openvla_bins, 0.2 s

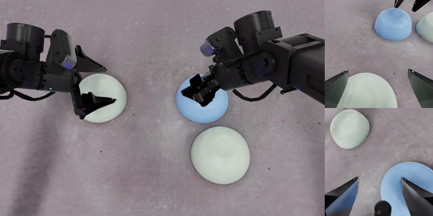R 70 -48 603, -63 15 76, 63 -47 62, 61. L -128 -53 613, 78 7 62, 32 82 -48, 89. Camera 604, 0 -49 -87

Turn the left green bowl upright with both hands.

115 124 135 137 117 111 172 109 126 129 130 137 132 255
